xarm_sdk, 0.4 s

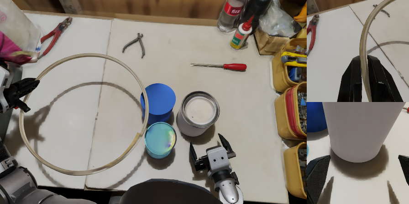R 227 -109 54, 85 34 -40, 42 -90 13, 82. L 292 379 183, 77 -33 -54, -39 -92 1, 7. Camera 98 29 732, 32 5 -95, 16 -99 0
right.set_servo_cartesian([227.1, -108.6, 54.1, 162.2, -65.3, 41.2])
right.set_gripper_position(850)
left.set_servo_cartesian([291.9, 379.4, 183.1, 178.8, -57.3, -22.0])
left.set_gripper_position(73)

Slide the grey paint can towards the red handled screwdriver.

right.set_servo_cartesian([225.6, -93.5, 45.1, 155.5, -67.5, 44.3])
left.set_servo_cartesian([283.0, 397.6, 186.3, 178.3, -57.7, -18.5])
left.set_gripper_position(0)
